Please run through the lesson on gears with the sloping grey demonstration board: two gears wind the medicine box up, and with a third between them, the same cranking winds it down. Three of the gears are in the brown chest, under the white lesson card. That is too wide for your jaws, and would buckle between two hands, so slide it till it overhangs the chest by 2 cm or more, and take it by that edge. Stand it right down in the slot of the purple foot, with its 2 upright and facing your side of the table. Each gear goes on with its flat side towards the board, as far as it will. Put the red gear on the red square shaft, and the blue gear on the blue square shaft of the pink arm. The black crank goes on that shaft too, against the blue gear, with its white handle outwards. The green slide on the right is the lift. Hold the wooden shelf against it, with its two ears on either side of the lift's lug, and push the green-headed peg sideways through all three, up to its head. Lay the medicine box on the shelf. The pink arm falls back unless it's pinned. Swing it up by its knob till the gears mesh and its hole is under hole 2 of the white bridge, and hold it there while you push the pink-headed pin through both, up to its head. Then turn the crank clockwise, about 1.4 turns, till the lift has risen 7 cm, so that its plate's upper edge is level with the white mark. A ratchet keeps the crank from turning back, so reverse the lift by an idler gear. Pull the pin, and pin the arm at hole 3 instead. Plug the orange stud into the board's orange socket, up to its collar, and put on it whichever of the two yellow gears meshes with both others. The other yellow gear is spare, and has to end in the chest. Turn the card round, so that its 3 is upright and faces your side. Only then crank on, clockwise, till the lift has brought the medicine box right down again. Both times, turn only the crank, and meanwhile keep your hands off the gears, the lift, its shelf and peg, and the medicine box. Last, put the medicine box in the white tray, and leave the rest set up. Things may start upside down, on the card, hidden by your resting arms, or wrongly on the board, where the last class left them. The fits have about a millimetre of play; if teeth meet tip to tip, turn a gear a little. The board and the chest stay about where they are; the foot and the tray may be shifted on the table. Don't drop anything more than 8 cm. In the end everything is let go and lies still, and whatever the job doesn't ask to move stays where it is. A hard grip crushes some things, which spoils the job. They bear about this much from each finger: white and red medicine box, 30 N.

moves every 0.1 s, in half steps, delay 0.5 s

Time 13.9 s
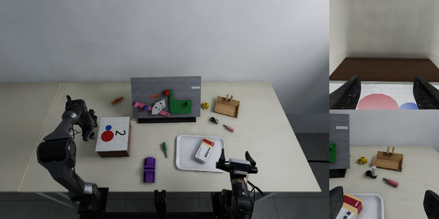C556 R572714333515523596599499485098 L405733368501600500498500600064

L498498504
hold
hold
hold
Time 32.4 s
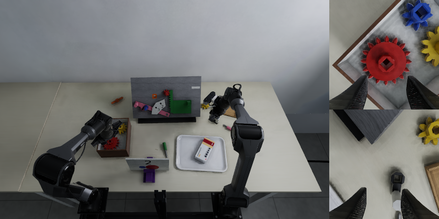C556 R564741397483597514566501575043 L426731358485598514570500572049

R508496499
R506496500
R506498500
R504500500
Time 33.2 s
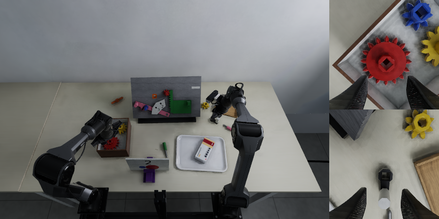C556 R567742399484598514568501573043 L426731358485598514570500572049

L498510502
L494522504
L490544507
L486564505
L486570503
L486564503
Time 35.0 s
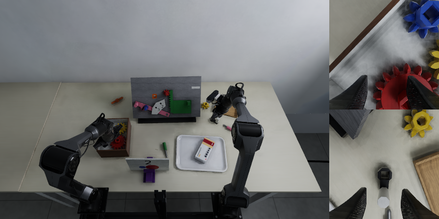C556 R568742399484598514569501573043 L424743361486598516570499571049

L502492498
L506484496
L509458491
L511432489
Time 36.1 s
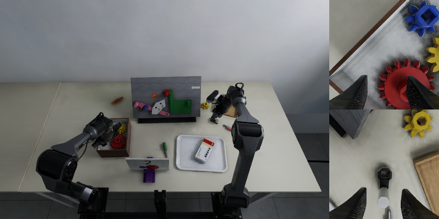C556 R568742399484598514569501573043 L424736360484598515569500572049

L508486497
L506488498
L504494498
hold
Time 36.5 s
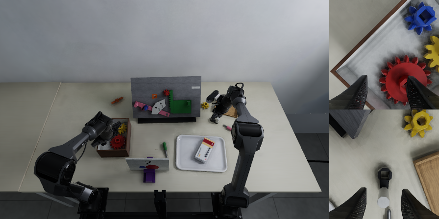C556 R568742399484598514569501573043 L424733359484598515569501572049

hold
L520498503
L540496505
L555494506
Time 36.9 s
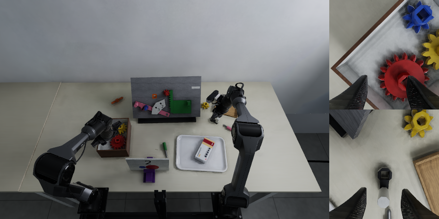C556 R568742399484598514569501573043 L425732359485598515569500572049

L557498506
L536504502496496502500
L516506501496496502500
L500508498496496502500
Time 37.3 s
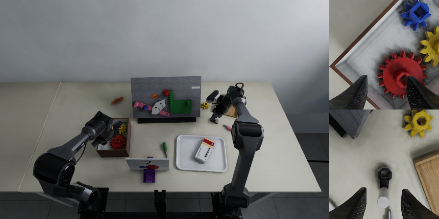C556 R568742399484598514569501573043 L427731359485598516570499571049

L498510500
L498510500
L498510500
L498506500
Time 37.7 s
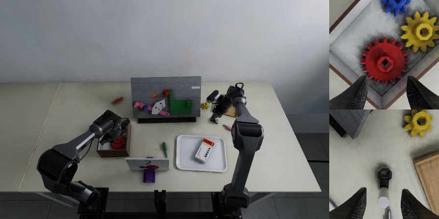C556 R568742399484598514569501573043 L436729360486598516571498571049

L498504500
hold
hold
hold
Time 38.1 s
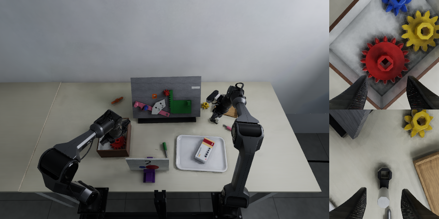C556 R568742399484598514569501573043 L436730360486598515570499571049

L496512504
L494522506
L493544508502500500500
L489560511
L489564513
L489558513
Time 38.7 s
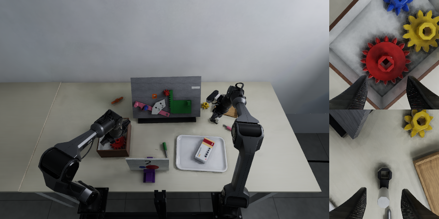C556 R568742399484598514569501573043 L436731360485598514570500572049

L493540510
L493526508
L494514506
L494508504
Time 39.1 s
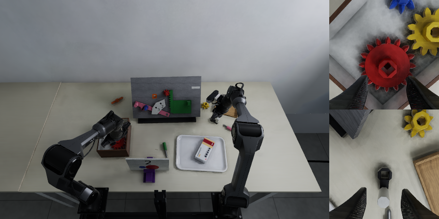C556 R568742399484598514569501573043 L435737360485598513569501572049

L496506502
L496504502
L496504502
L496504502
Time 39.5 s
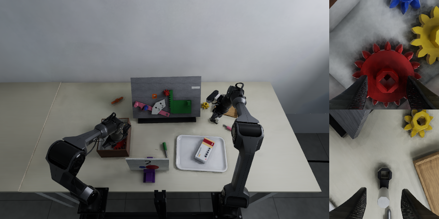C556 R568742399484598514569501573043 L434743361485598514569501572049

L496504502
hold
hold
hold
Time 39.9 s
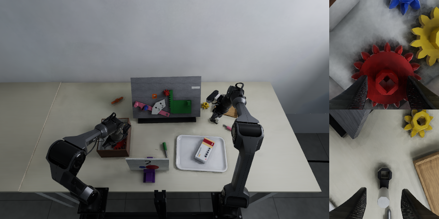C556 R568742399484598514569501573043 L434744361485598514569500572049

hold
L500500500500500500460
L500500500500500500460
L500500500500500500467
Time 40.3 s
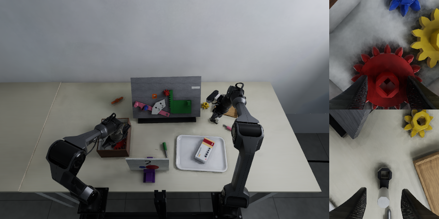C556 R568742399484598514569501573043 L433744362485598515569500572049

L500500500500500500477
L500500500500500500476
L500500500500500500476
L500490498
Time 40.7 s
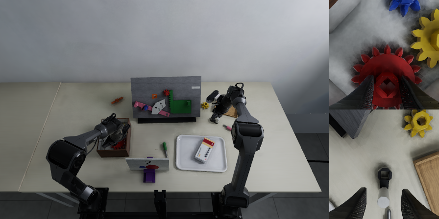C556 R568742399484598514569501573043 L433744362485598515569500572030

L500480498
L500452496
L502422498
L506412502502502500490
L510418503502504500490
L537438520508522507490
L564450536517538515490
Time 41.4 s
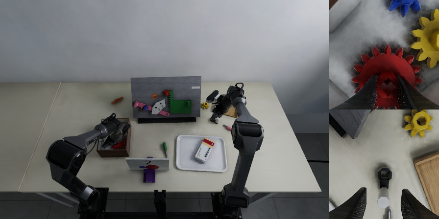C556 R568742399484598514569501573043 L433744362485598515569500572025

L598450560528560526490
L613450577534572534490
L622446586539578538490
L624444588541580539490
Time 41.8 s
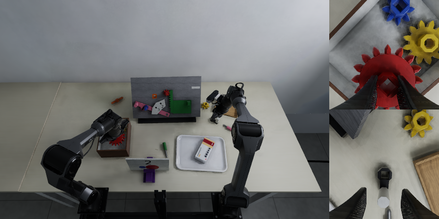C556 R568742399484598514569501573043 L433733363483597516570500571025

L626440590543582539490
L630438592543582539490
L634436592543584539490
L636436589543584539490
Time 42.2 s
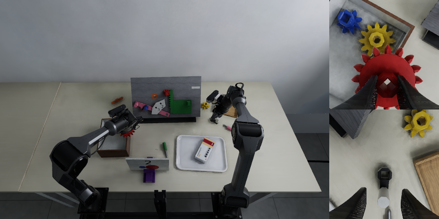C556 R568742399484598514569501573043 L449727373479591535589503545025

L634436588542584537490
L632434588542582537490
L611446581536568532490
L591460574532556524490
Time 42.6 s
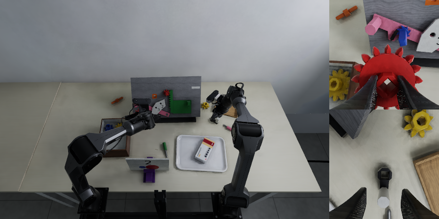C556 R568742399484598514569501573043 L469720387482576562598520504025

L556476557521534513490
L527486544512516505490
L512484525508506499490
L507478514506502498490
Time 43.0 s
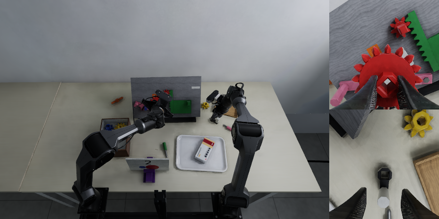C556 R568742399484598514569501573043 L490714402501560580584543466025

L506472506506502496490
L506472504506502496490
L506472504506502496490
L504472504504500496490
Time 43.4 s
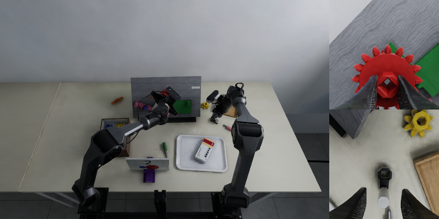C556 R568742399484598514569501573043 L499715410512554583571554455025

L504474504
L502478502
L498488500
L498494498
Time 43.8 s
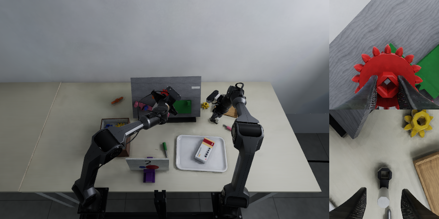C556 R568742399484598514569501573043 L499715411513553584571554455025

L498496498
hold
hold
hold
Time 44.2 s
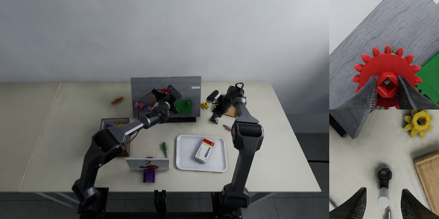C556 R568742399484598514569501573043 L500713411514552584571554455025

hold
hold
hold
L498502502
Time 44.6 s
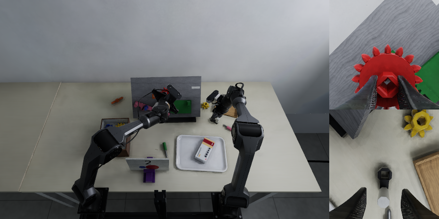C556 R568742399484598514569501573043 L500712411514552584572553455025

L496504502
L494508504
L494510506
L495510508
L497512508
L499514508
L500514506
L502514506
L502514506
L502514504
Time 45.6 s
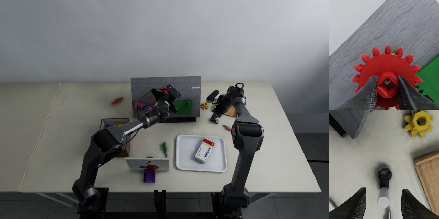C556 R568742399484598514569501573043 L499712412513552584572553456025

L504514504
L504514504
L504514504
L504510502
L502504500
hold
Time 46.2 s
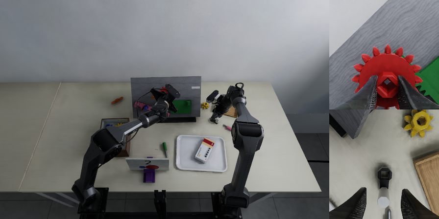C556 R568742399484598514569501573043 L499712412513552585573553456025

hold
hold
L500502502
L500504502
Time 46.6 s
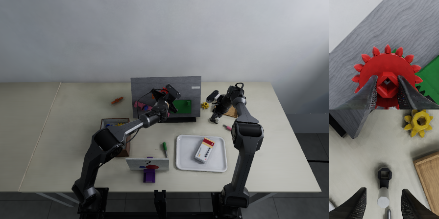C556 R568742399484598514569501573043 L499714413513552584572553456025

L501510510502500502490
L501514516
L501518522
L500520528
L500520528
L500518524
L501512518
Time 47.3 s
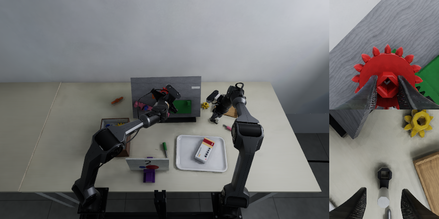C556 R568742399484598514569501573043 L499715414513552585572554456025

L501508512
L501504508
L500502504
L500502504
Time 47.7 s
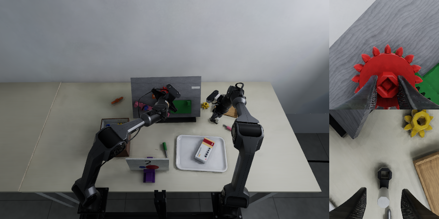C556 R568742399484598514569501573043 L499718418513551585571554456025

L500502504
L500502504
L500502504
L500502504
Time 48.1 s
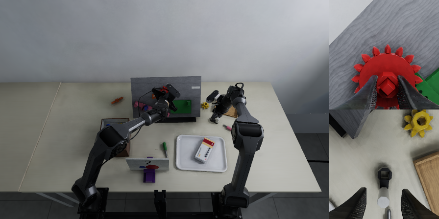C556 R568742399484598514569501573043 L499719419513551585572554456025

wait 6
L500502502500500500523
L500502502500500500523
L500502502500500500519
hold
hold
hold
hold
L499496488
L498490476
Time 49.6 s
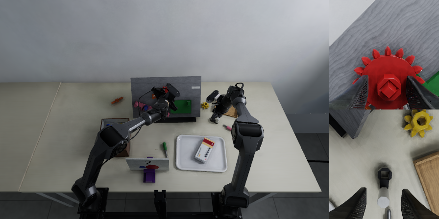C556 R568742399484598514569501573043 L499719420513551585572554456047

L485480451496498500500
L472468432494494496500
L435474426483484491500
L399490428473472486500
L367514432461462482500
L348528438455458481500
L342534438453458481500
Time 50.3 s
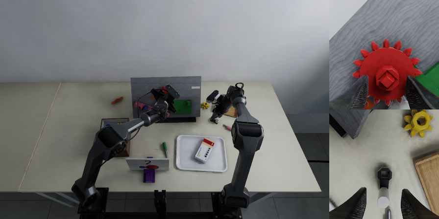C556 R568742399484598514569501573043 L498719416513552584571554455047

L346536436451458481500
L350534436451458479500
L353534433451460479500
L353534431451460479500
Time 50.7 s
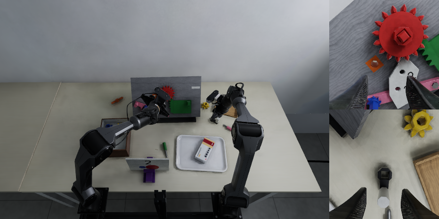C556 R568742399484598514569501573043 L483717405507563577580542458047

L357534429453462479500
L361534427453464479500
L365534427453464479500
L396526439459472483500
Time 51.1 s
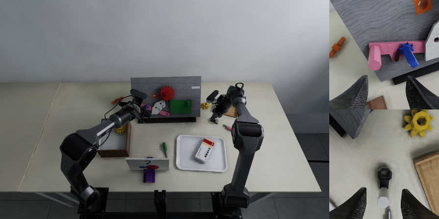C556 R568742399484598514569501573043 L457723397498581559593523471047

L425520449467480484500
L464512464479490489500
L491506479490496493500
L505504488494500496500
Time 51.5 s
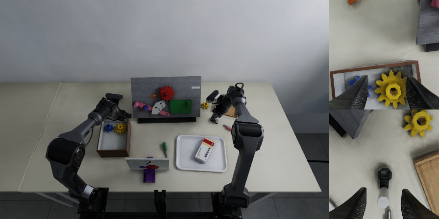C556 R568742399484598514569501573043 L432728388496593537599508490047

L507504490
L509504489
L507504490
L507502490
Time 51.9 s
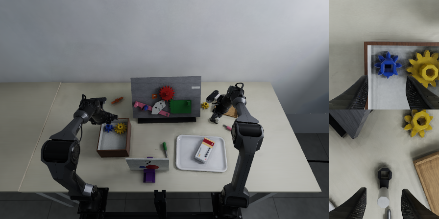C556 R568742399484598514569501573043 L418731381499598522600501502047

L506502494
L504502496
hold
hold
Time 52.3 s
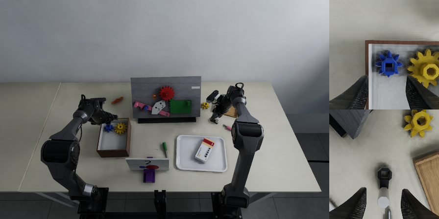C556 R568742399484598514569501573043 L418731381499598521600501502047

hold
hold
hold
L500510504502500500488
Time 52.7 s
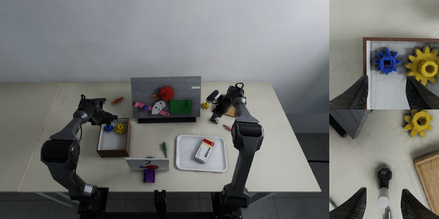C556 R568742399484598514569501573043 L419731380500598520600500502047

L503522508502500500488
L503540514502500500493
L503556522
L502558524
L502554524
L501536520506498500500
L501524516506498500500
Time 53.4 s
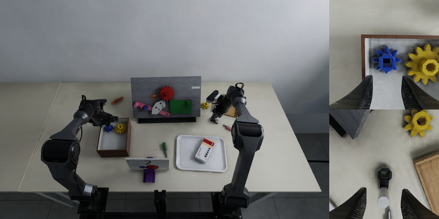C556 R568742399484598514569501573043 L419733379500598519600500501036

L501512514
L499506512
L499502510
L499500508
